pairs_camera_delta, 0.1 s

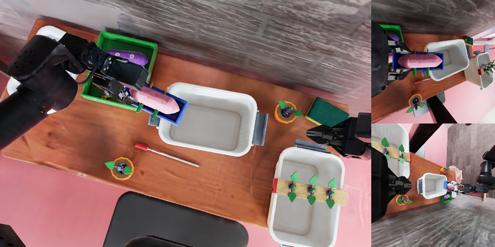R 294 27 832, -72 -7 69, 23 -96 15, 0. L -126 -83 918, 43 32 85, -43 89 -11, 43. Camera 1049, 0 -17 -99

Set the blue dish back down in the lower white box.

R: position x=+0 y=+0 z=+0 rotation rx=+0.1 ry=+0.0 rz=+0.0 | L: position x=-58 y=-17 z=+14 rotation rx=-1.0 ry=-0.6 rz=-10.7 grip=-7
